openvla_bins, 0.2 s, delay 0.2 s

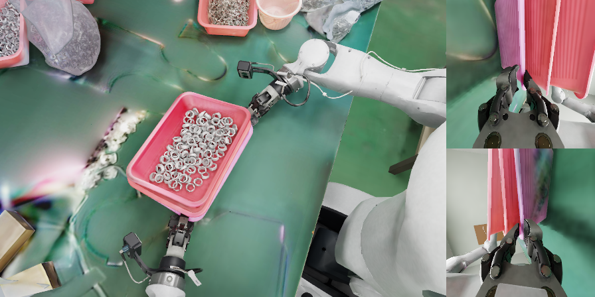R 58 -83 773, -76 64 10, 18 6 98, 7. L -99 170 687, 10 -71 70, 22 -67 -71, 8. Camera 793, 0 -32 -95

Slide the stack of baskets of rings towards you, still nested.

135 130 127 127 128 127 0 137 132 127 129 128 126 0
